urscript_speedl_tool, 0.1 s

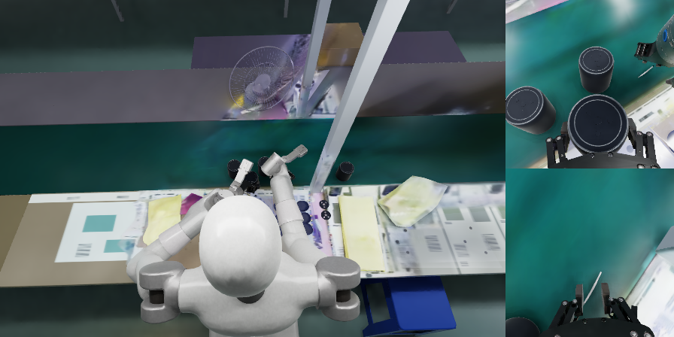R 171 1193 664, 39 86 32, 64 0 -77, 23. L -23 1117 586, 37 62 69, 89 0 -46, 70. Camera 1235, -1 86 50, 100 1 0

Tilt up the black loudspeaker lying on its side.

speedl(in_tool([-0.033, 0.011, 0.072, -0.21, 0.00, 0.36]), a=5) # right
rq_move(177) # right
speedl(in_tool([0.000, 0.000, 0.000, 0.00, 0.00, 0.00]), a=5) # left
rq_move(55) # left
